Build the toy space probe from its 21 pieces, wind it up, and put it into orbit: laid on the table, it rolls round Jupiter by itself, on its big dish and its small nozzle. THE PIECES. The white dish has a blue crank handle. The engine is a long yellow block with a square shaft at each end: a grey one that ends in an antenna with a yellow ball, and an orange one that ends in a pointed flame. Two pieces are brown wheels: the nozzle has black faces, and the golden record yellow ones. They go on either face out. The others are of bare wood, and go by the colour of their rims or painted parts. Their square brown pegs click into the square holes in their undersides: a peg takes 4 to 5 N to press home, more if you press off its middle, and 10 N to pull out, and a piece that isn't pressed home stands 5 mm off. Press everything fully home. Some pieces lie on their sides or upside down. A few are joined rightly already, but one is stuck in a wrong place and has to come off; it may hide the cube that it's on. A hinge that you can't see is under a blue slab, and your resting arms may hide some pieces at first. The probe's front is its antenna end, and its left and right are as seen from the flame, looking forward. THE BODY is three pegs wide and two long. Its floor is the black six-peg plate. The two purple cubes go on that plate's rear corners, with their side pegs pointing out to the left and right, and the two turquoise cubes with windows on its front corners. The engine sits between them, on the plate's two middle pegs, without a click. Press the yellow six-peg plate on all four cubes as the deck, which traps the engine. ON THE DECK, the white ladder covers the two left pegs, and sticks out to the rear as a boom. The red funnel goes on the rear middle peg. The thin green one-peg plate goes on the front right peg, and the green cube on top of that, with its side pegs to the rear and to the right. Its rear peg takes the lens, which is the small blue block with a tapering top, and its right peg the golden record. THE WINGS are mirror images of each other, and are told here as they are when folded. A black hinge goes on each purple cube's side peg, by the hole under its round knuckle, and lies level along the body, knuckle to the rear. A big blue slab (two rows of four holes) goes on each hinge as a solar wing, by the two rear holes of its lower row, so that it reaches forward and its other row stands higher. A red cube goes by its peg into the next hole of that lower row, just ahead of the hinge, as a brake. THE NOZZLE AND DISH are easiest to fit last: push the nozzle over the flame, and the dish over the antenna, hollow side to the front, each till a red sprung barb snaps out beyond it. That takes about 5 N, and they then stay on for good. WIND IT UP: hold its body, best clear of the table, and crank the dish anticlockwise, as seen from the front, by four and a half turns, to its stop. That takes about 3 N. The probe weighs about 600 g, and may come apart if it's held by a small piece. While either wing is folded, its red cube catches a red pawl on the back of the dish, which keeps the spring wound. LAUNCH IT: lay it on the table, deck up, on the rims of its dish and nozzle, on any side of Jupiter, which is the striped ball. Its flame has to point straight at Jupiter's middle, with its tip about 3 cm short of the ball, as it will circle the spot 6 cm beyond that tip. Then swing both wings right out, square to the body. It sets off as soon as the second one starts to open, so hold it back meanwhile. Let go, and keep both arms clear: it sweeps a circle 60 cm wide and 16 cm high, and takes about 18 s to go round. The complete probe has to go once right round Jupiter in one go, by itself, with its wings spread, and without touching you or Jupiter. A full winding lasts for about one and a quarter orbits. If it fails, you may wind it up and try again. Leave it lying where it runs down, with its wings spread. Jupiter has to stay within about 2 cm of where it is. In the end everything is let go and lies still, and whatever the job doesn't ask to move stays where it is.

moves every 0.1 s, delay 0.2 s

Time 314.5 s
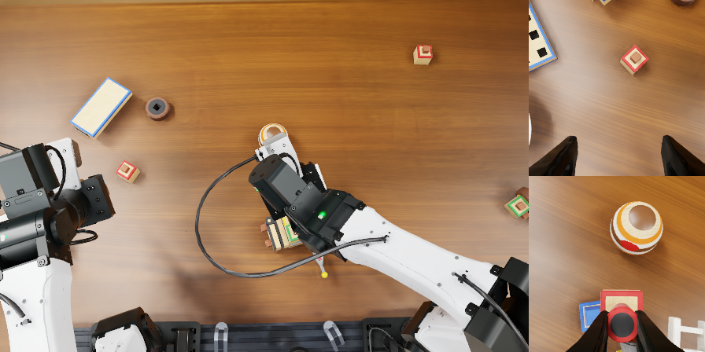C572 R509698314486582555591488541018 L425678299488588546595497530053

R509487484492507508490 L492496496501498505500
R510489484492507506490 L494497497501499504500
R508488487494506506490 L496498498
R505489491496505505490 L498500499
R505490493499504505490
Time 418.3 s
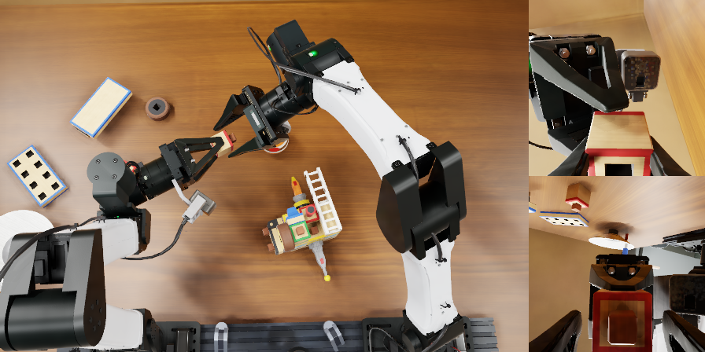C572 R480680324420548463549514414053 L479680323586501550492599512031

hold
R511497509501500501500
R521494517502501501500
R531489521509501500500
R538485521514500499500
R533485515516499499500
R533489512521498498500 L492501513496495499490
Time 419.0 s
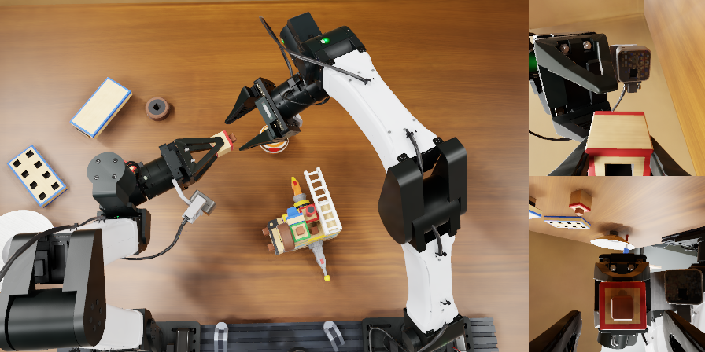C572 R488678328421550464547512413053 L479680323586501550492599512031

R537492508524497496500 L484502526492491499490
R533490503520498496500 L484501527492491499490
R533486499521497496500 L478499530491488499490
R533487497521497496500 L473501534489486498490
R530488496519497496500 L473500533491486499490
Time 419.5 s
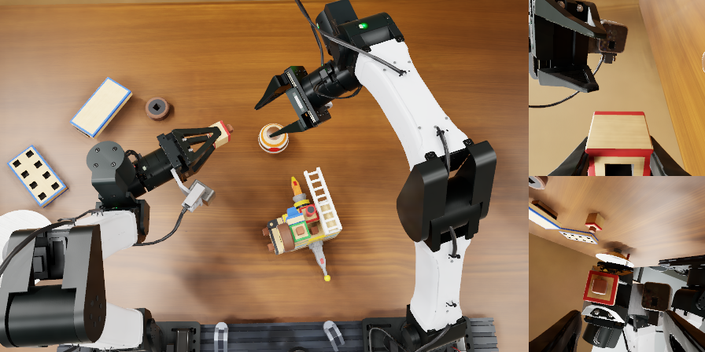C572 R500677333423558474549528417053 L476681330583505555493600502031

R533488496520497495500 L470500533490485499490
R535489495521497494500 L467502533488484499490
R530491495519497495500 L469501529490486499490
R533491494519497494500 L467501528490485499490
R536492492520496492500 L464503528488484499490
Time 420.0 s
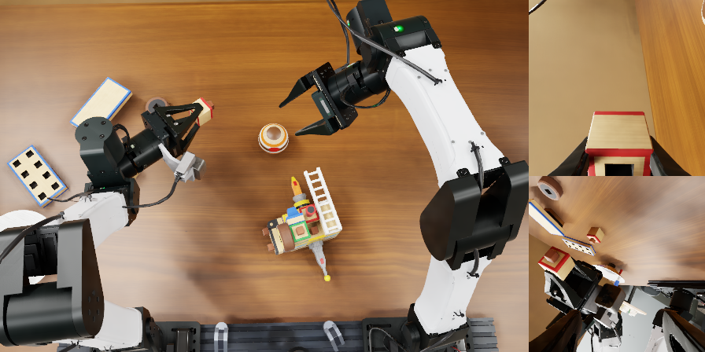C572 R511674333426566486552542426053 L466683342572514568495599485031

R531494493517497493500 L468501523491487499490
R535494494520497491500 L465500523491486500490
R539496492521496489500 L462503523488484499490
R534497492517497490500 L468501519491487499490
R537497492519497488500 L464501518490486500490
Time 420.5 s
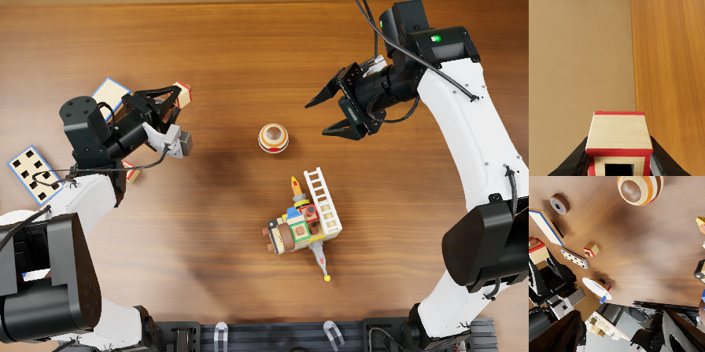C572 R522672332432573497558551437053 L455685350560527576500594467031

R541499490520496486500 L460504516487484499490
R534500490516497488500 L466501514491487500490
R537499489517496487500 L464500512491486500490
R540502487518496485500 L461504510488485500490
R534502488514497487500 L466502509491487500490
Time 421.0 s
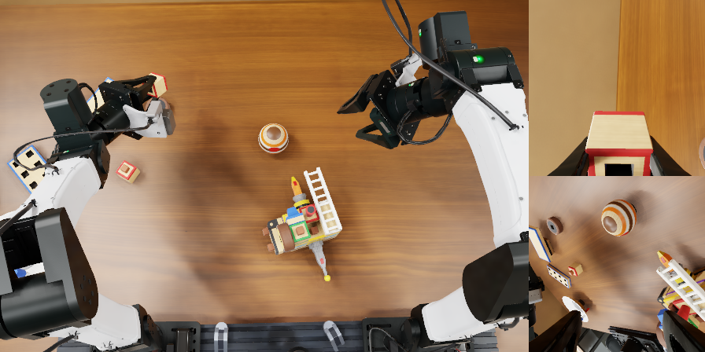C572 R535671330441580511566556450053 L444687356547539579506588453031

R536501487515496485500 L463501507491486501490
R539503485516496483500 L461503504488485500490
R534505486512497485500 L466502504491488500490
R536504484513497483500 L463501502491487501490
R539506482513496481500 L461504498488486500490
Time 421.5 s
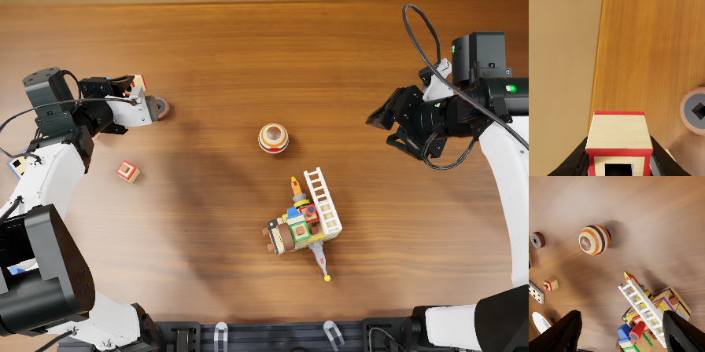C572 R549672327453585524576553461053 L431689357533553578515579440031

R534506483510497484500 L466502499491488500490
R536505483511497482500 L463501498491487501490
R538508481511497479500 L463504493488486500490
R533508481508497482500 L467502494490488501490
R535507479508497480500 L465502492490487501490
